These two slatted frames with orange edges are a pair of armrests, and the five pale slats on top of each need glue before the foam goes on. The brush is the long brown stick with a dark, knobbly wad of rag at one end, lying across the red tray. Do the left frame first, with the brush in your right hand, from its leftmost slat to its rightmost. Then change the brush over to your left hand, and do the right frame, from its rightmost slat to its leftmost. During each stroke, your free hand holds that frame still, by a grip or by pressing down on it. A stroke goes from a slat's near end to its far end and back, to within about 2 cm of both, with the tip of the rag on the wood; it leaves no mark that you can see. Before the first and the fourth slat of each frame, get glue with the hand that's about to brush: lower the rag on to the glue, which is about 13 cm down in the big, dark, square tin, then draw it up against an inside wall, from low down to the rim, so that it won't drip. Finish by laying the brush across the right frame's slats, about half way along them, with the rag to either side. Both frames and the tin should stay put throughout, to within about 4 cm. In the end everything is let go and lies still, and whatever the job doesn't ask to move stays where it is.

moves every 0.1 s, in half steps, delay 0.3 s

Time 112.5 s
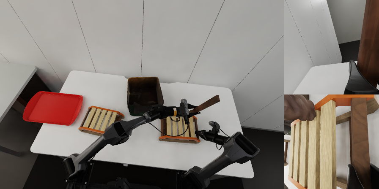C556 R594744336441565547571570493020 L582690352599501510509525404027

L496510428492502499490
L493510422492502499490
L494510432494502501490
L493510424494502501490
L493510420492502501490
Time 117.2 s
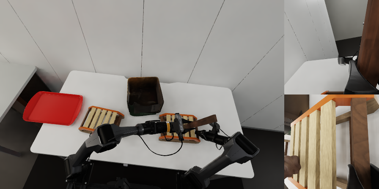C556 R594744336441565547571570493020 L570689331599505512511524403027

L508520566
L507518576500500504490
L508518564
L505520554
L504520546
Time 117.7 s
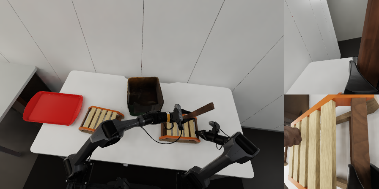C556 R594744336441565547571570493020 L572689345599504511510524404027

L505520512
L503518484
L499518448
L497514422
L500512426
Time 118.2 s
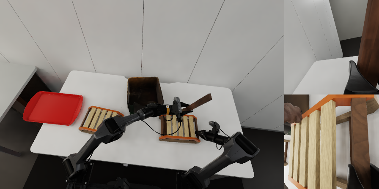C556 R594744336441565547571570493020 L572689355599505512510525404027

L501510422496500500490
L497510418
L498510426
L497510422496502498490
L497510416
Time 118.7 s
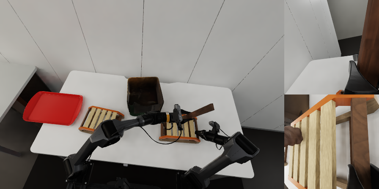C556 R594744336441565547571570493020 L571690343599506512510525404027

L496510426
L497510424
L495510422
L497510440
L498508458
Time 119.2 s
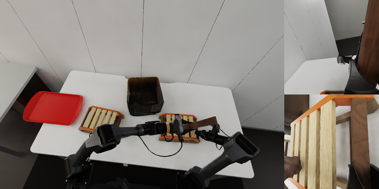C556 R594744336441565547571570493020 L570690327599506512510524404027

L499488484
L498466498
L472444527494492497490
L447426555493482493490
L426424577493474491490
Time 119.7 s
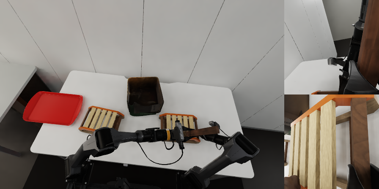C556 R594744336441565547571570493020 L569689319599506512510524403027

L418430592493468491490
L427450583495470492490
L436464572495472494490
L443470565496476496490
L461486542498484498490
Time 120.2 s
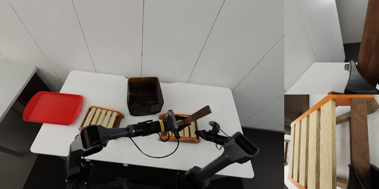C556 R594744336441565547571570493020 L558673331597500525525519405027

L462488544498482498490
L454488550498480498490
L447484561498476498490
L460488546498482498490
L458492550496480498490
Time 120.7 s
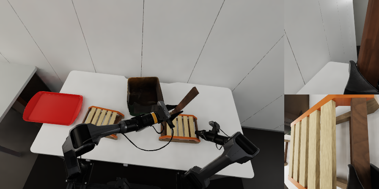C556 R594744336441565547571570493020 L547665342592497540540515409027

L453498556496478500490
L445500565496474500490
L458502550496480500490
L459508554494480501490
L455514558494478503490
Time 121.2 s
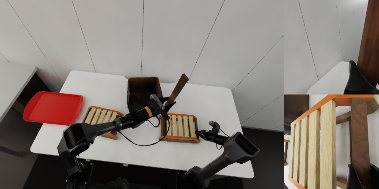C556 R594744336441565547571570493020 L538661353585496553553512416027

L448516567492474503490
L460514552494480503490
L458514552494480503490
L453512558494478503490
L448510567494474503490
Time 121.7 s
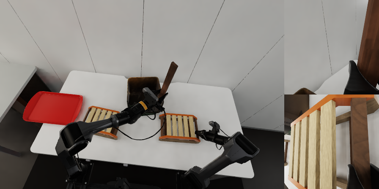C556 R594744336441565547571570493020 L529661365575497566566509425027

L460506552496480502490
L458502552496480500490
L455504558494478501490
L450504567494476503490
L462508551496482502490
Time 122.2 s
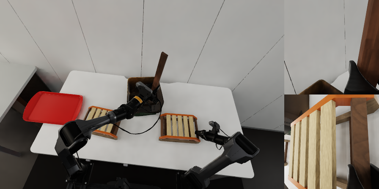C556 R594744336441565547571570493020 L519662376564500577576506436027

L461514554494482503490
L457518560492480503490
L456520566490478505490
L465520553492482505490
L468522547492486505490
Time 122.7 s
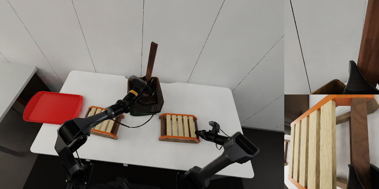C556 R594744336441565547571570493020 L510660387553502585585503447027

L475522540492488503490
L479522538494490503490
L483524534494490505490
L485524529494492505490
L490522523494494505490
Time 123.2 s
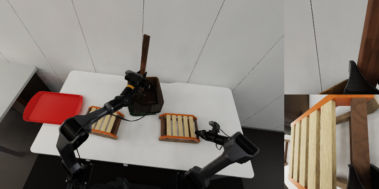C556 R594744336441565547571570493020 L502660396543505590590500457027

L492520521496496504490
L494520519496496504490
L494520519496496504490
L492520519496496504490
L495520514496496504490
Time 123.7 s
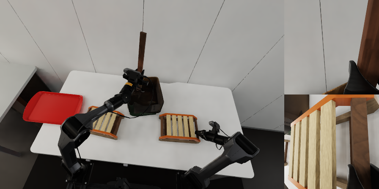C556 R594744336441565547571570493020 L499661401538507592593499462027

L499518510
L503518508
L505516506
L507516505
L506516503
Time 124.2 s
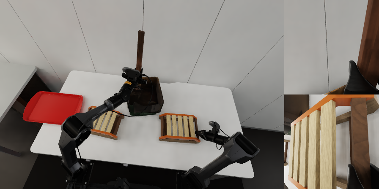C556 R594744336441565547571570493020 L497662403535508593594499465027

L504514504
L502510502
L502504500
hold
hold
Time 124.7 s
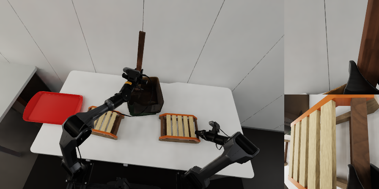C556 R594744336441565547571570493020 L497664404535509593594500465027

hold
L503530506500498500490
L505558510500494502490
L505574514500492504490
L503584510500490504490
L503584506502490504490
L500580502504490504490
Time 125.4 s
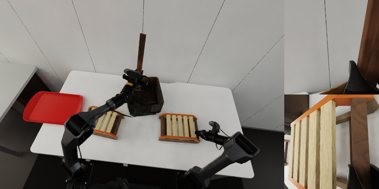C556 R594744336441565547571570493020 L497669405533510594594501466027

L500578504504488504490
L500580504504488504490
L500568502504490502490
L498566500504492502490
L498566500504494500490
